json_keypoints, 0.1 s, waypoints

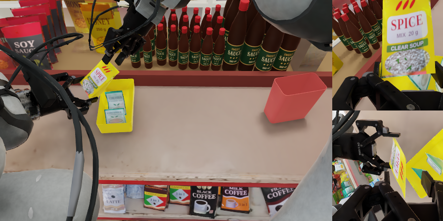R 456 181 242, -29 60 -74, 62 -47 -63, 50. L 426 264 152, 66 -67 -34, -75 -57 -34, 76. Camera -106 3 716, 62 3 -78, 3 -100 -2
{"right": {"points": [490.8, 109.0, 330.5, 433.8, 197.8, 263.5, 477.3, 164.9, 219.6]}, "left": {"points": [346.9, 344.3, 192.8, 390.5, 236.6, 136.1, 462.4, 291.7, 168.4]}}

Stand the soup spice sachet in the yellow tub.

{"right": {"points": [488.6, 111.6, 328.5, 432.0, 200.5, 261.2, 475.3, 167.8, 217.6]}, "left": {"points": [346.9, 342.0, 192.6, 406.9, 244.9, 146.1, 448.0, 277.4, 164.9]}}
